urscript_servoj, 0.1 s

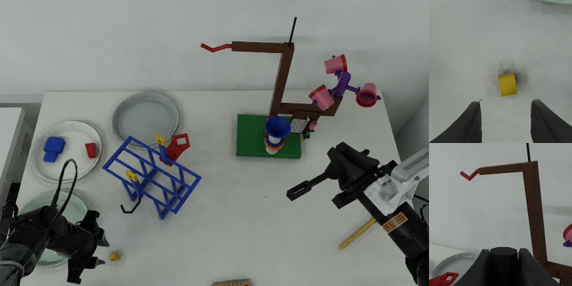R joints -18 60 -29 -67 -56 66, 307 -217 315, 85 53 1, 52 -83 -18, 16. L joints 2 77 -35 -19 52 -67, 198 254 67, 3 -22 -97, 99 -16 7, 30. Camera -12 5 912, 50 0 -87, 0 -100 0
servoj([-0.3125, 1.0531, -0.5071, -1.1608, -0.9858, 1.1565]) # right
rq_move(210) # right
servoj([0.0379, 1.3482, -0.6101, -0.3317, 0.9037, -1.1729]) # left
rq_move(168) # left

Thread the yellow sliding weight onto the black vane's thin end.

rq_move(253) # right
servoj([-0.0343, 1.2941, -0.5632, -0.2778, 0.8408, -1.0646]) # left
rq_move(149) # left
